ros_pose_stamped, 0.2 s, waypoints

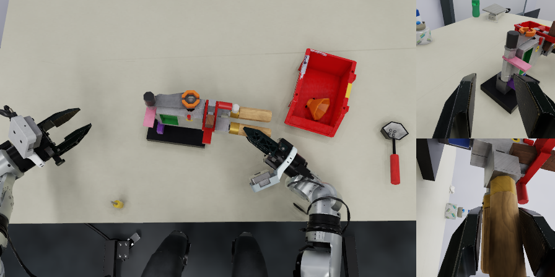R 353 -70 96, 51 85 15, -26 -1 96, 32. L 324 244 182, 68 -72 -12, -72 -69 0, 34. Camera 137 -6 823, 26 2 -97, 8 -100 0
right_pose: {position: {x: 0.3531, y: -0.0702, z: 0.0963}, orientation: {x: 0.104, y: 0.644, z: 0.703, w: 0.284}}
right_gripper: {position: 0.0325}
left_pose: {position: {x: 0.3241, y: 0.2438, z: 0.1822}, orientation: {x: 0.688, y: -0.295, z: 0.610, w: 0.261}}
left_gripper: {position: 0.0344}

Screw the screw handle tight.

right_pose: {position: {x: 0.3530, y: -0.0712, z: 0.0957}, orientation: {x: 0.103, y: 0.644, z: 0.702, w: 0.285}}
right_gripper: {position: 0.0101}
left_pose: {position: {x: 0.3238, y: 0.2441, z: 0.1828}, orientation: {x: 0.689, y: -0.294, z: 0.609, w: 0.262}}
left_gripper: {position: 0.0349}
